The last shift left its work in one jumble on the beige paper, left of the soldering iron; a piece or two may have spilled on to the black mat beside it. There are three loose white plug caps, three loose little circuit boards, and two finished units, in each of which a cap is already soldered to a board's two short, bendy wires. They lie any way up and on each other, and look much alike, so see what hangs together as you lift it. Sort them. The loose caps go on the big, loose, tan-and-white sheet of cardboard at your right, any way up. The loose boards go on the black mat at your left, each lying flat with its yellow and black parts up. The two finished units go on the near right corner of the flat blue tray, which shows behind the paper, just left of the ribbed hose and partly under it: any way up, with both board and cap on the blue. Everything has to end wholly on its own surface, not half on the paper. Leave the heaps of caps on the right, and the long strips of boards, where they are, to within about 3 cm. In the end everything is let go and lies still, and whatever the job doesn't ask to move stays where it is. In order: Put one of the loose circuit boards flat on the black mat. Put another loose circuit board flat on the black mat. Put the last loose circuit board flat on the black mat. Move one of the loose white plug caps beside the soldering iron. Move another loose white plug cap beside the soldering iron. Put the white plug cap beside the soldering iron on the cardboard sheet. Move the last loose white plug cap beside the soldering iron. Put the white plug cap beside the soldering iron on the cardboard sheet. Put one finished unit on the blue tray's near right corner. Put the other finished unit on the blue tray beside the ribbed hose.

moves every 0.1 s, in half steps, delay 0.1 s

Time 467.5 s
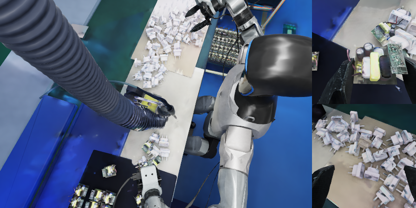C572 R536650394421559481482507598083e595634365 L488671243475569568596512523049e536611217

L451516451487480506490
L444526454486474507490
L440530455486472507490
L451536462485476505490
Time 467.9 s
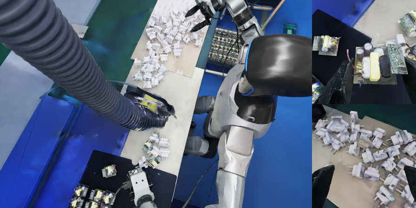C572 R536650394421559481482507598083e595634365 L479675237464571561592517535049e535618216

L461538473489482504490
L470538481490486501490
L476534481489488499490
L481524483490492501490
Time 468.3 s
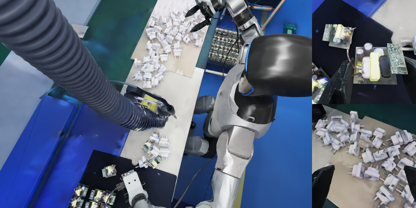C572 R536650394421559481482507598083e595634365 L473680236458572556589520542049e534624217

L488522485492494501490
L494518489494496502490
L495516491
L494514494
